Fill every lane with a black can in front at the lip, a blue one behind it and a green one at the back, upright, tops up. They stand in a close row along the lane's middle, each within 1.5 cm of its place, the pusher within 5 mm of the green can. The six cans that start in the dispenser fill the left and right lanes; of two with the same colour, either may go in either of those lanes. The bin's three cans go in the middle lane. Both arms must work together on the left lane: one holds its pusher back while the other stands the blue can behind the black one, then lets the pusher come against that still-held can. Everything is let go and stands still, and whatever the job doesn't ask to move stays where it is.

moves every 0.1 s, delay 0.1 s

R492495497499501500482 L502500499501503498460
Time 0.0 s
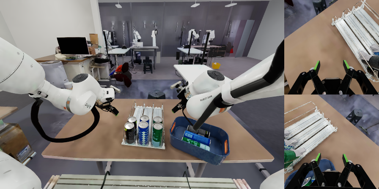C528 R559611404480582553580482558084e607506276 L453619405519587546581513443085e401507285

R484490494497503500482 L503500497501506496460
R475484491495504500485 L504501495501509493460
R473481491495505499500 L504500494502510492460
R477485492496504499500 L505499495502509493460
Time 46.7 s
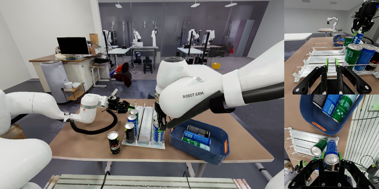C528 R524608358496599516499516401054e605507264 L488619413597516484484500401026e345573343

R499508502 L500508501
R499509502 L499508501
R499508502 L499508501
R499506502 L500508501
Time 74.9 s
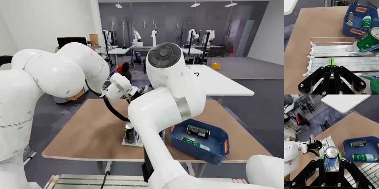C528 R529570372519565574582530452052e561563219 L516627421570571490486500401001e434525328

R474501510507489487490e496501503
R475501510507489487490e497498503
R474502509506489487490
R475502509506489487490
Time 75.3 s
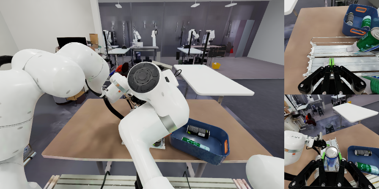C528 R518570375517553583594517470052e560564219 L516627421570571490486500401001e434525328

R475502510506490486490
R481516510505492489490
R486529508503494492490
R496523504502497496490
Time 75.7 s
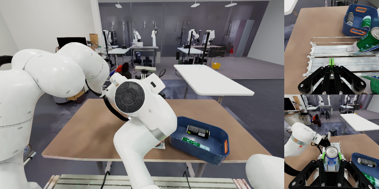C528 R508571377513545588599503484052e558565220 L516627421570571490486500401001e434525328

R501521502
R503527501e500503499
R503529501e500503499
R503529502
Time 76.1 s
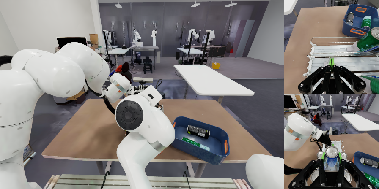C528 R506584378512544589599501487052e558568220 L516627421570571490486500401001e434525328

R503530502
R502528502
R503524503
R504521503
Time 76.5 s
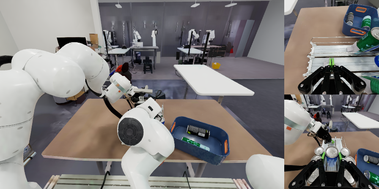C528 R506595378512544589599501487052e557570220 L516627421570571490486500401001e434525328

R503522503
R504518503
R504514503e497501502
R503513503e498499502
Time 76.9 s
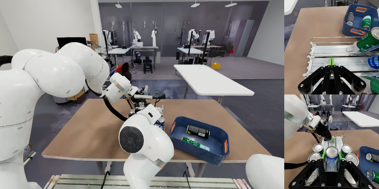C528 R506603378511544589599501487052e557572220 L516627421570571490486500401001e434525328

R503511503
R504507503
R504507503
R504508502
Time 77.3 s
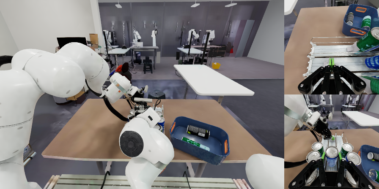C528 R506606378512544589599501487052e556572220 L516627421570571490486500401001e434525328

R504509503
R504509503
R504507503
R503504503500501499514
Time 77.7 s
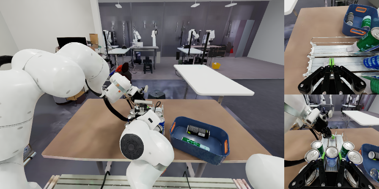C528 R506609378511544589599501487052e556572220 L516627421570571490486500401001e434525328

R503502503500501499511
R504501503500501499511
R504502502500501499505
R504503502
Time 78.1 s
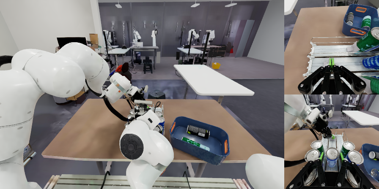C528 R506609378512544589599501487063e556572220 L516627421570571490486500401001e434525328

R503502502
R502501501
hold
hold
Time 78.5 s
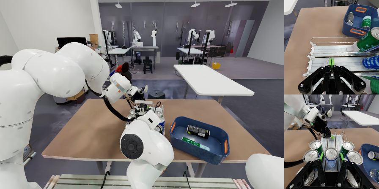C528 R507610379512544589599500486063e556573220 L516627421570571490486500401001e434525328

hold
R499491494
R499481488
R498469479
R499465474
R514474480499507505500
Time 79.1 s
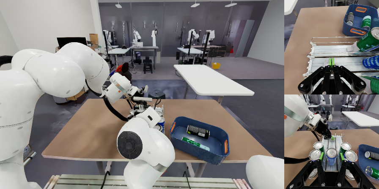C528 R506601373512544589599501486063e560572217 L516627421570571490486500401001e434525328

R528486488498513510500
R534495498498515511500e508494497
R531498500497514511500e506490499
R533500499496514511500
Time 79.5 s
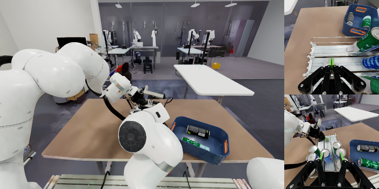C528 R516595368521548585594514469063e566572213 L516627421570571490486500401001e434525328

R533499498497513511500
R531500498498513511500
R532500498498514511500e505491499
R532500499497514512500e504487501
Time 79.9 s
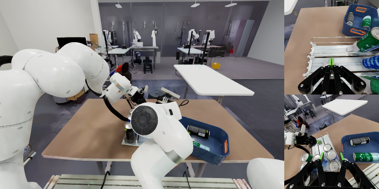C528 R528596368528555579584526452063e567570213 L516627421570571490486500401001e434525328

R532501499496514512500
R532502498496514511500
R531503498497514511500
R531504500498514512500
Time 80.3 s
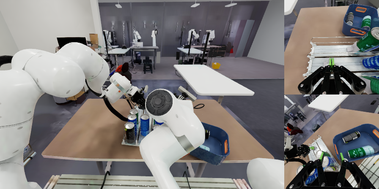C528 R543596367533566568563538432063e568566213 L516627421570571490486500401001e434525328

R532506500497514512500e500489503
R530508500497514511500e500488504
R528510499497514511500
R529511500497514511500
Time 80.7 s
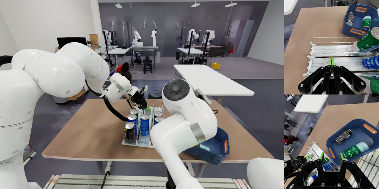C528 R556599366534574558540544420063e568564215 L516627421570571490486500401001e434525328

R530512500497514512500
R529513500497514512500
R528514500496514512500
R528514500497514511500
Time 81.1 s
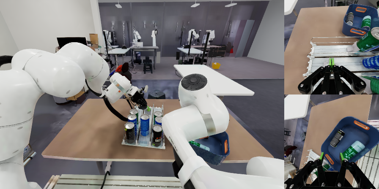C528 R568605366532582547513546412063e566561217 L516627421570571490486500401001e434525328

R529514500497514511500
R529515499497514512500
R528514499497513512500
R516507501498507507500
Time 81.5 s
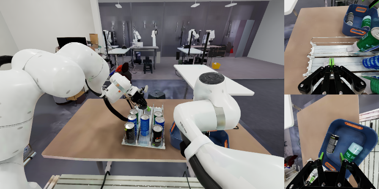C528 R580611365526589538486542410063e563557221 L516627421570571490486500401001e434525328

R514507501498507505500
R514508500498509507500
R520510499498508507500
R512505501499504504500
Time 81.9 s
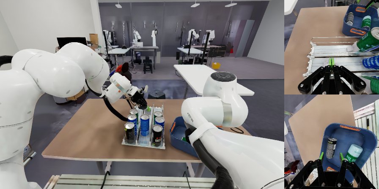C528 R587614365521592532472537412063e560554224 L516627421570571490486500401001e434525328

R507504501499504503500
R508504500499505504500e493499507
R511505500498504504500e491499509
R510504500499503502500
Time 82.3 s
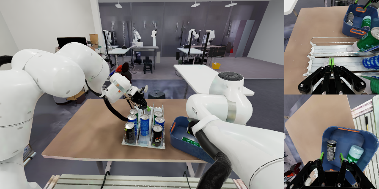C528 R590616365517594530464534413063e559552227 L516627421570571490486500401001e434525328

R507503500499503502500
R503502499
R505503500499503502500
R507504500499503503500
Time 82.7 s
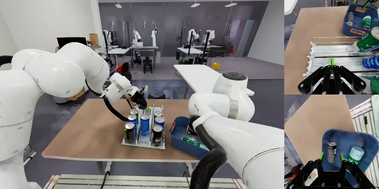C528 R592616365516594529461533414063e557551229 L516627421570571490486500401001e434525328

R506503500499502502500
R503501500e495502504
Re496504501
hold
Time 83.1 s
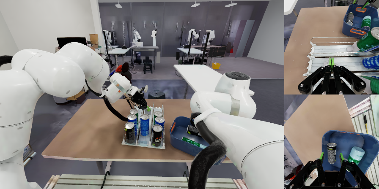C528 R594617365514595528457531415063e556550230 L516627421570571490486500401001e434525328

R502501500
R502501500
hold
hold
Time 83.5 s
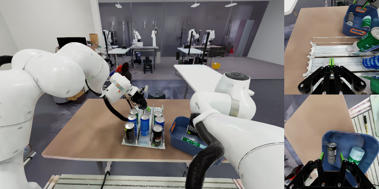C528 R594617365514595528457531415063e555551231 L516627421570571490486500401001e434525328

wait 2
R500509503
R501518505
R503526508
R504528508
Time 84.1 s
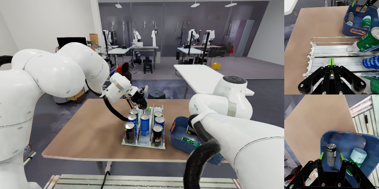C528 R594621366514595527457531415063e555549232 L516627421570571490486500401001e434525328

R503524507
R503520506
R502514504
R501513503e494498510
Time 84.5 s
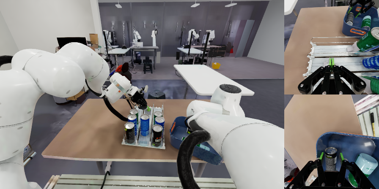C528 R595632368514595527457531415063e554543239 L516627421570571490486500401001e434525328

R502507503501500500460e494503505
R502503502501500500460
R501499501500500500460
R499499500500500500460
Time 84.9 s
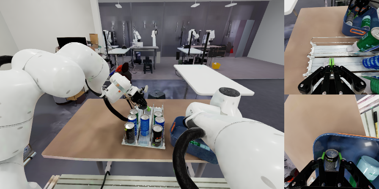C528 R596634369514595528457531415053e552543242 L516627421570571490486500401001e434525328

R499499500500500499460
R500499500500500499460
R497496495499500500490
R494494489497500502490
